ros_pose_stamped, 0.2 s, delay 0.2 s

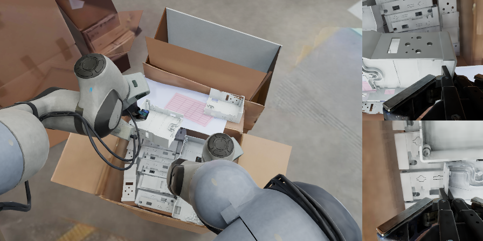R 409 -119 171, 7 -3 -100, 20 98 -2, 3. L 514 156 361, 13 -10 -99, 30 95 -6, 3. Camera 151 -24 1148, 42 3 -91, 8 -100 0
right_pose: {position: {x: 0.4092, y: -0.1188, z: 0.1713}, orientation: {x: 0.099, y: 0.994, z: -0.012, w: 0.038}}
right_gripper: {position: 0.0030}
left_pose: {position: {x: 0.5144, y: 0.1561, z: 0.3615}, orientation: {x: 0.147, y: 0.986, z: -0.042, w: 0.070}}
left_gripper: {position: 0.0033}

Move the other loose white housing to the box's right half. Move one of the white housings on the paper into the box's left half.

right_pose: {position: {x: 0.3993, y: -0.1276, z: 0.1621}, orientation: {x: 0.091, y: 0.995, z: -0.009, w: 0.046}}
right_gripper: {position: 0.0000}
left_pose: {position: {x: 0.4444, y: 0.1795, z: 0.3402}, orientation: {x: 0.104, y: 0.987, z: -0.022, w: 0.122}}
left_gripper: {position: 0.0000}
